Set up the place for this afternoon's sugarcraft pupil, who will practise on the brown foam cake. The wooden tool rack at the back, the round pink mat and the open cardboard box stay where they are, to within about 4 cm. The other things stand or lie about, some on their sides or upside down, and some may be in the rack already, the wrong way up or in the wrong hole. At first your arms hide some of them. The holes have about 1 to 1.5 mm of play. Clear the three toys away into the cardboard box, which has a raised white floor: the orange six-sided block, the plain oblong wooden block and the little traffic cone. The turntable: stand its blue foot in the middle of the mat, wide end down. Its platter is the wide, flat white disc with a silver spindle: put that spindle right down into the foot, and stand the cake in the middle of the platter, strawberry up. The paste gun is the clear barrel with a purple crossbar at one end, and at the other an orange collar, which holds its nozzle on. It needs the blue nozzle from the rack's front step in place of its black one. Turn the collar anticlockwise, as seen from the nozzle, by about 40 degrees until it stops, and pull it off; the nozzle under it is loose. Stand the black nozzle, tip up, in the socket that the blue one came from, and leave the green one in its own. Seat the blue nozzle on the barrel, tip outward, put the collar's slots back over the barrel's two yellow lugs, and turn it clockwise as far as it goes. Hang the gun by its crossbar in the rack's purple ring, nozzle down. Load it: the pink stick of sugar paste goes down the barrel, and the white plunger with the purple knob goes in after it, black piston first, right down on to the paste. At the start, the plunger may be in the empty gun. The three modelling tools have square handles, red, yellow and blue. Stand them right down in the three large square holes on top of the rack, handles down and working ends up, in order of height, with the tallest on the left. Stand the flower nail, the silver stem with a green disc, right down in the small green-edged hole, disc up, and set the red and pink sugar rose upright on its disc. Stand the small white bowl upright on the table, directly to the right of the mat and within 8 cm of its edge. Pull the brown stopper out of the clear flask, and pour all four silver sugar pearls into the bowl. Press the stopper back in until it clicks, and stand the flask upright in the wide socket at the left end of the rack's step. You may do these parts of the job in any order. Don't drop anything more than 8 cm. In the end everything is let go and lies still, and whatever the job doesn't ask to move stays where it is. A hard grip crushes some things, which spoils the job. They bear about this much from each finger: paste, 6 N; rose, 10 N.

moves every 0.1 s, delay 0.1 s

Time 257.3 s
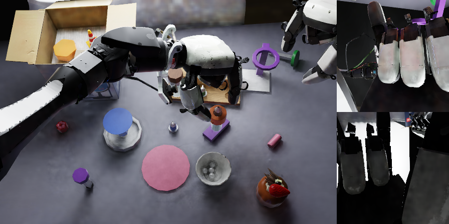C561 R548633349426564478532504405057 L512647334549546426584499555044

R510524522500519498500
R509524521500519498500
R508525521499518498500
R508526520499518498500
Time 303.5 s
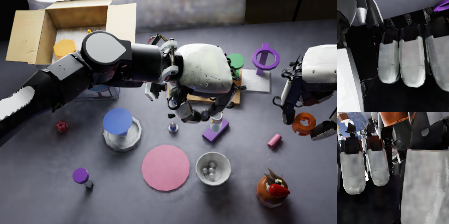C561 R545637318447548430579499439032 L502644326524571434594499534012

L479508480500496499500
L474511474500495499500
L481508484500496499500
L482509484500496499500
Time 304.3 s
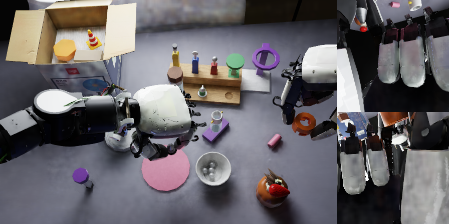C561 R545637318447548430579499439032 L486652313532573439590496543012

L489519490
L488522485498498499500
L490517489
L493512492
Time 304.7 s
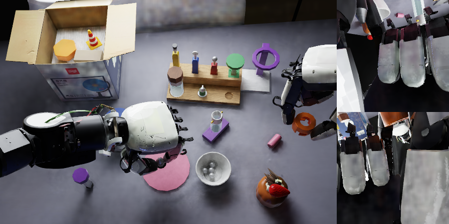C561 R545637318447548430579499439032 L481660309534573440589496545012

L497511495
L499510498
L500509499
L500508500
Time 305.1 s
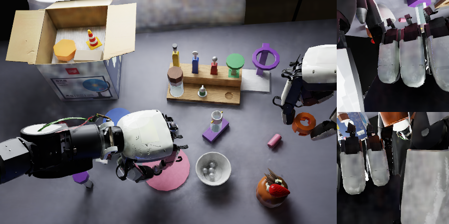C561 R545637318447548430579499439032 L480663308534572440589496545012

L500508500
L500508500
L500508500
L501505500
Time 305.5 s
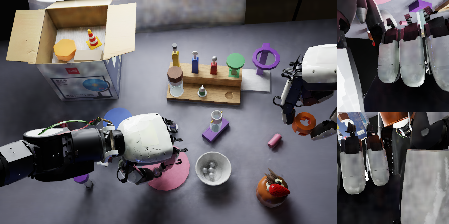C561 R545637318447548430579499439032 L479666307534572440589496545012

L501502501
hold
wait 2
L500503502
L500505502501500501500
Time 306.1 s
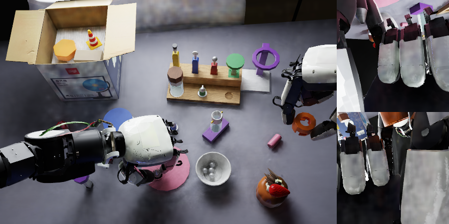C561 R545637318447548430579499439032 L479667307535572440589495545012

L500505501
L501503500
hold
hold
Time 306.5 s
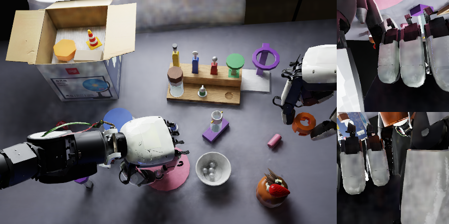C561 R545637318447548430579499439032 L480668307534572440589495545012

hold
hold
L499501500500500500512
L499501500500500500512
L499501500500500500509
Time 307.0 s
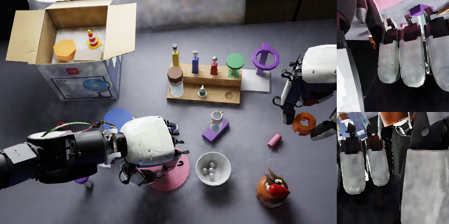C561 R545637318447548430579499439032 L480669308534572440589495545013

L500500500500500500506
L501499500500500500505
hold
hold
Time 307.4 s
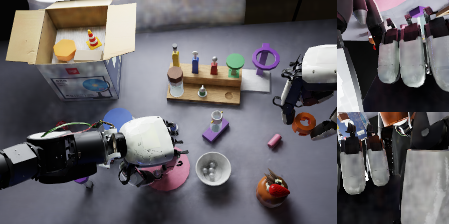C561 R545637318447548430579499439032 L479669308534572440589496546015

L500493501500500500512
L499487502500500500512
L498480504501500500510
L495477505501500500507
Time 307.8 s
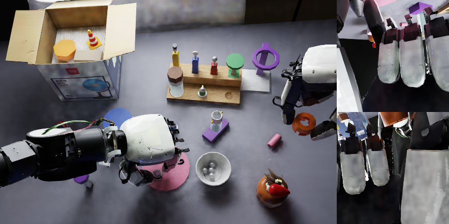C561 R545637318447548430579499439032 L480666308534572439589496545021

L496485504501500500505
L497494502
hold
hold
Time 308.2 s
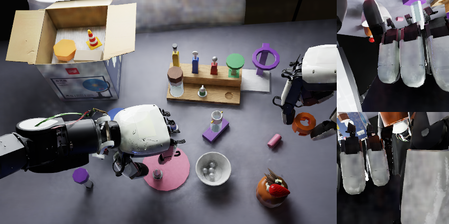C561 R545637318447548430579499439032 L478661310534573441589495546022

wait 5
L503487509503507501500
L506473517505513502500
L507471527509515503500
L507478529510516503500
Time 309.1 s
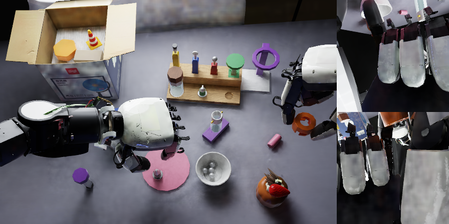C561 R545637318447548430579499439032 L480655312527574439593496536022

L507490527508516503500
L508497526507516503500
L508509525507515503500
L508515523506514503500
